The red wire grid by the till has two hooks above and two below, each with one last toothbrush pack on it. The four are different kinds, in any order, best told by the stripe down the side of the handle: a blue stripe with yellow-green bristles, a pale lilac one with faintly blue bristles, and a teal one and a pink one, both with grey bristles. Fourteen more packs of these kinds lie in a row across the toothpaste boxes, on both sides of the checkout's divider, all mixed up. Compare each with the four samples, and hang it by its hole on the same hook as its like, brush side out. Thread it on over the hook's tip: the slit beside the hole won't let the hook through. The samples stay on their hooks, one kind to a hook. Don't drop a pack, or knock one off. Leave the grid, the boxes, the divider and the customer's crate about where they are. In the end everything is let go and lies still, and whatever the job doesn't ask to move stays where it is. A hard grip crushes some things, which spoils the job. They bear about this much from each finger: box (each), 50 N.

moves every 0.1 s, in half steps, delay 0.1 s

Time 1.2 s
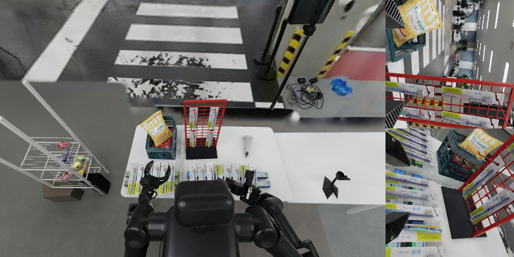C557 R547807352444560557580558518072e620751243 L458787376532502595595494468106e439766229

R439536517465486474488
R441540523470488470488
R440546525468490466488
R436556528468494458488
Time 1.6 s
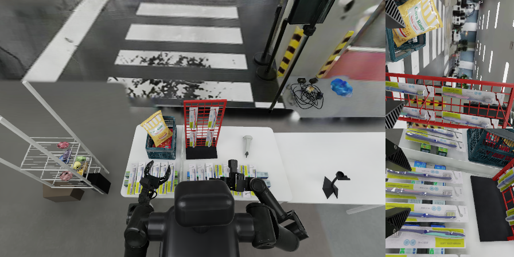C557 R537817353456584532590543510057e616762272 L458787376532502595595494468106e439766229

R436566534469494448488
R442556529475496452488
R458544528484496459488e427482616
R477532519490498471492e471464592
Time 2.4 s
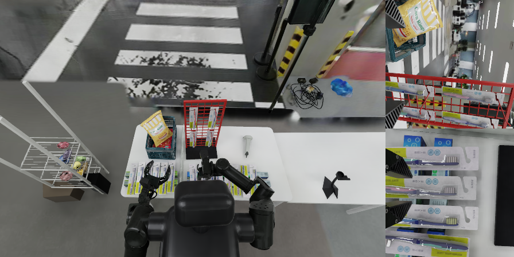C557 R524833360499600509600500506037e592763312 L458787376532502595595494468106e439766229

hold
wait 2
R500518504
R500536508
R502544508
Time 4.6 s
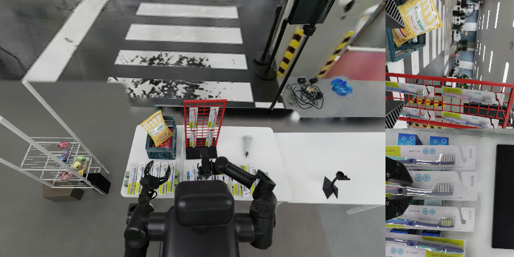C557 R524835362499600509600501507021e595757318 L458787376532502595595494468106e439766229

hold
hold
hold
hold
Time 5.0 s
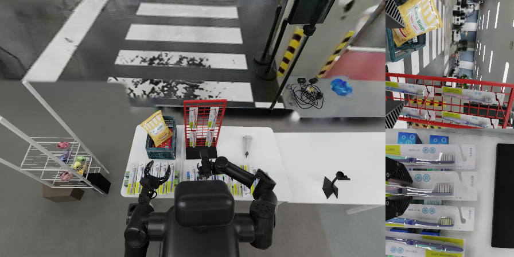C557 R524835362499600508600500507021e595756318 L458787376532502595595494468106e439766229

hold
R500486502508500502500
R500472504516498503500
R494442508534494508500
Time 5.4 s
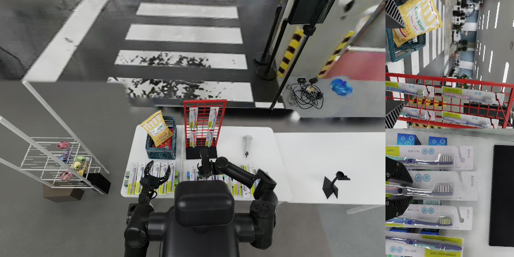C557 R524833363499599512600500507021e597756317 L458787376532502595595494468106e439766229

R487416511547492511500e562484471
R481394513553490513500e564480470
R481386515557488513500
R479382517557488513500
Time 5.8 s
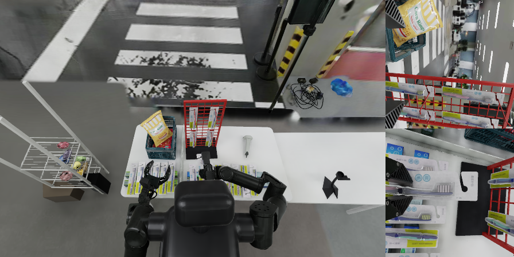C557 R522815368491589546599503513021e607753312 L458787376532502595595494468106e439766229

R479384515555488513500
R477384519555488513500
R479386521555488511500
R479386523553490511500
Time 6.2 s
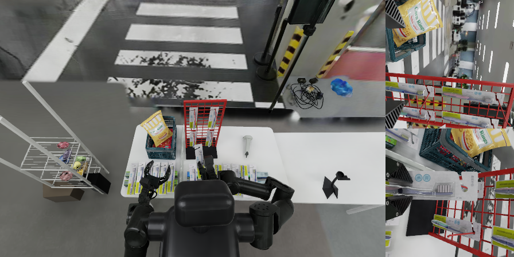C557 R518790374480560577597504522021e615752306 L458787376532502595595494468106e439766229

R479386525551490511500
R478386531547490511500e509504480
R480384537545490511500e503506486
R485392545534494508500
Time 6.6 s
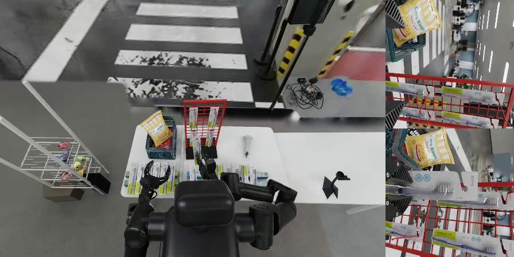C557 R514766381470526592595502531021e617751304 L458787376532502595595494468106e439766229

R485402551522498505500
R489432549512500503500
R494464542
R499490522
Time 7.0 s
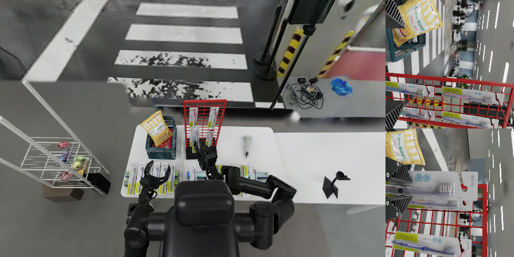C557 R511750390467513594594501533021e615750307 L458787376532502595595494468106e439766229

R500494508
hold
hold
R500504508
R499508516
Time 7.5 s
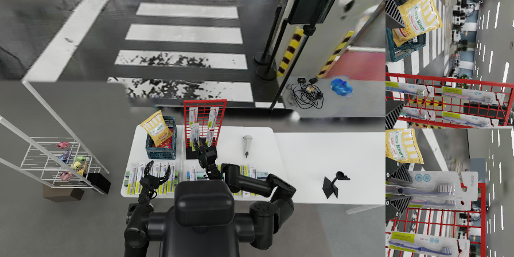C557 R511750392468512594595501533021e615750309 L458787376532502595595494468106e439766229

R501508520
R501506518
R501506518
R499508520
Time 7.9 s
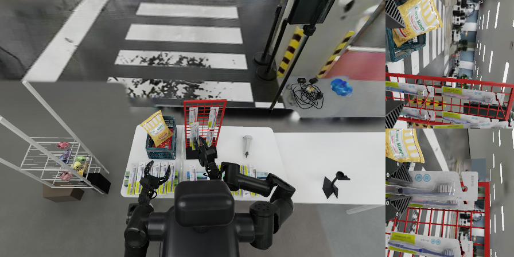C557 R511752395467513594594500533021e614750309 L458787376532502595595494468106e439766229

R499508524502502500500
R498506530502504500500
R496504540504510502500
R493500548508514502500
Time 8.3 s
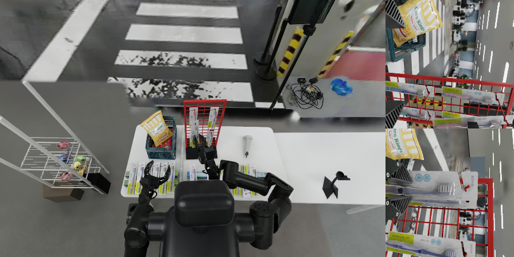C557 R510753401470511595595500530021e611752311 L458787376532502595595494468106e439766229

R493504556510518503500
R492506562510520503500
R492506564510520501500
R494504564510520501500
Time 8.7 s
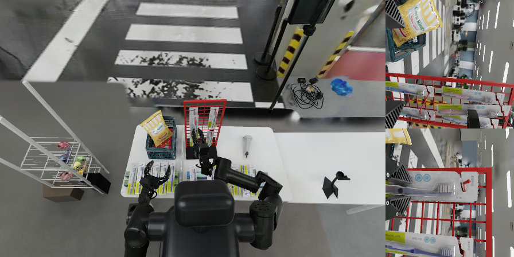C557 R509753412482504598598500518021e600756315 L458787376532502595595494468106e439766229

R495502556508518502500e437522510
R495504548508516502500e442518507
R498506528504508500500
R501506510
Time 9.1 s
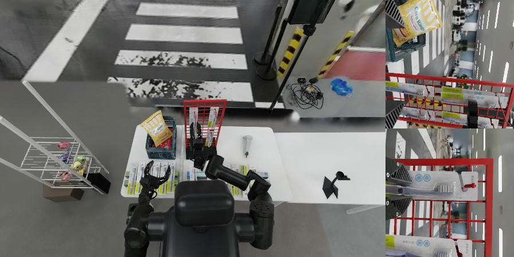C557 R508753423493498600600500507021e589759317 L458787376532502595595494468106e439766229

hold
hold
hold
R502500498500500500516
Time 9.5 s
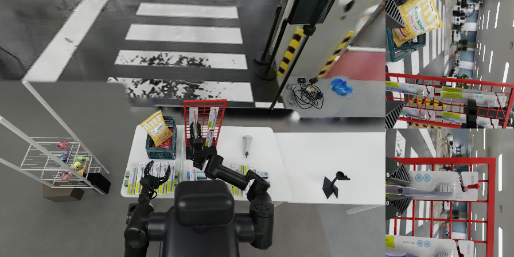C557 R508754423494498600600500506021e588759318 L458787376532502595595494468106e439766229

R500500498500500500516
R501502486500490504514
R501506474500480506506
R507524444489464511500
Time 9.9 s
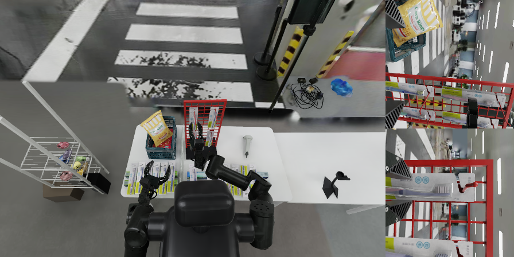C557 R508753422489497599599502512035e593759316 L458787376532502595595494468106e439766229

R505540418479450515500
R515558409461454510500
R515570409448458503500
R511570412444464495500
